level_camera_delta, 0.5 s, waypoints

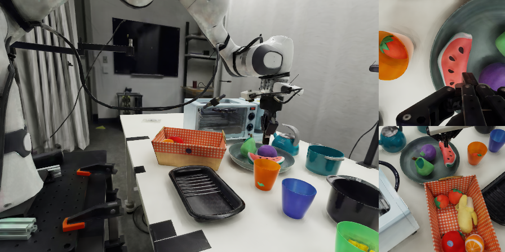R 289 233 671, -1 100 -5, 11 6 99, 3. Camera 347, 1 27 96, 100 -5 0

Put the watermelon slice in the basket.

R497525501478487507568
